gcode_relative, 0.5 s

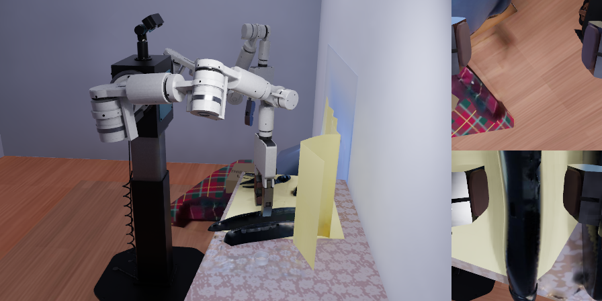R 500 -232 72, 0 0 -100, 28 -96 0, 72. L 443 432 218, -8 -4 -100, -64 -77 8, 102. Camera 523 -1774 866, -10 93 -34, 99 11 0

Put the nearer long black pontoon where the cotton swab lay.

T1 G91 G1 X-0.4 Y1.7 Z-18.8 A-0.1 B0.1 C-0.1 S73.3
